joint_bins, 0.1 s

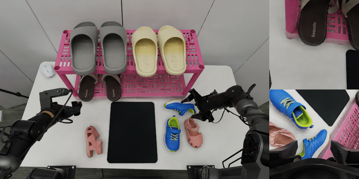R joints -15 94 -50 37 58 10, 286 -266 133, 13 49 -86, 70 57 43, 79. L joints -8 56 -34 -5 31 -13, 262 262 220, 64 -13 -76, 7 -97 22, 98. Camera 2 -3 866, 46 -1 -89, 0 -100 1

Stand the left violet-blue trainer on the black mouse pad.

123 131 126 132 132 135 204 128 128 128 128 128 128 255
